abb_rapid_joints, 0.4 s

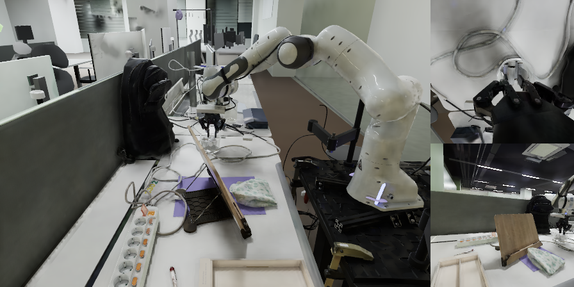R joints -42 56 0 -71 0 127 54, 564 -500 89, 1 0 -100, 99 -12 1, 35. Camera 488 801 604, 4 -92 -40, -100 -5 0
MoveAbsJ [-41.8,56.1,0.4,-71.1,0.5,127.3,54.4], vmax, fine, tool0;
g_MoveTo 34.7;

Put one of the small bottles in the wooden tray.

MoveAbsJ [-41.6,57.7,0.4,-71.3,0.5,129.0,54.8], vmax, fine, tool0;
g_MoveTo 34.4;
